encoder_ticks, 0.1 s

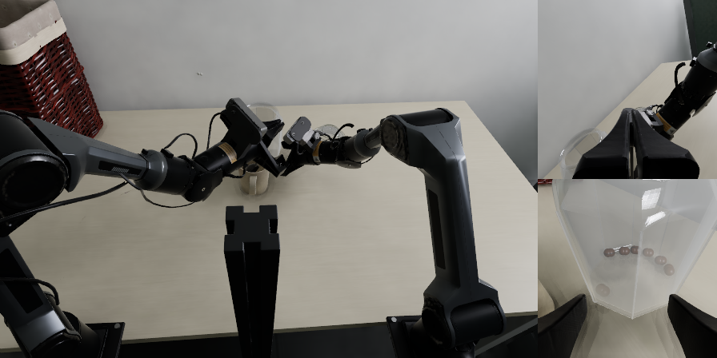R joints 12 137 -77 -66 -41 34, 489 -59 28, 51 72 -48, 82 -57 0, 79. L joints -45 103 -48 -1 -45 20, 357 -43 230, 72 -69 -7, -67 -66 -33, 3. Camera -154 -5 651, 66 -3 -75, -3 -100 2
2189,3609,1173,1302,1581,2439,79,1532,3218,1502,2037,1533,2280,3

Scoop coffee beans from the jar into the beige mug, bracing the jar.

2189,3609,1173,1302,1581,2439,80,1572,3180,1478,2048,1580,2165,0
